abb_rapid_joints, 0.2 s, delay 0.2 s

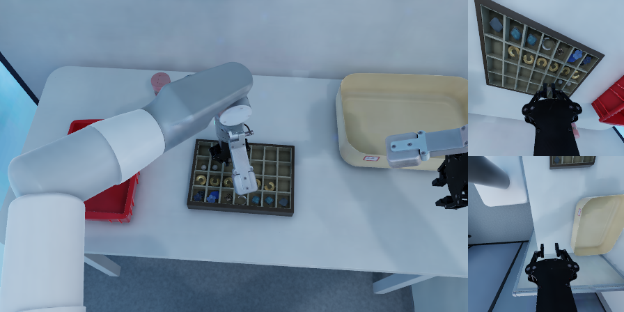R joints 150 52 -146 -101 36 29 80, 383 -294 269, 0 -1 -100, 100 2 0, 30. L joints -95 10 115 -58 -6 -25 -68, 510 81 61, 0 1 -100, -37 93 1, 11. Camera 122 37 862, 45 4 -89, 9 -100 0
T_ROB_R: MoveAbsJ [150.1,51.6,-145.5,-100.8,35.8,28.6,79.6], vmax, fine, tool0;
T_ROB_R: g_MoveTo 29.5;
T_ROB_L: MoveAbsJ [-95.2,10.3,114.9,-57.8,-6.2,-25.4,-68.2], vmax, fine, tool0;
T_ROB_L: g_MoveTo 11.1;

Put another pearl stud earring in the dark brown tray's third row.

T_ROB_R: g_MoveTo 29.8;
T_ROB_L: MoveAbsJ [-93.6,9.7,115.4,-56.4,-4.9,-25.7,-66.9], vmax, fine, tool0;
T_ROB_L: g_MoveTo 6.3;
